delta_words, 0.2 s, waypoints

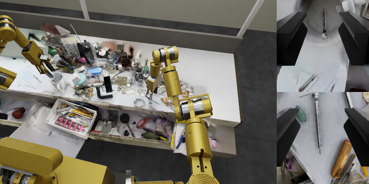R 88 1047 582, 2 100 2, 58 -3 81, 45. L -518 950 684, 16 99 0, -4 0 -100, 33. Camera 1099, 0 87 50, 100 0 0

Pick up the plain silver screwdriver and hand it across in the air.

R left 14 up 7 tipnear 1 ccw 3 tipleft 1 open 1 L right 0 tipaway 0 open 1
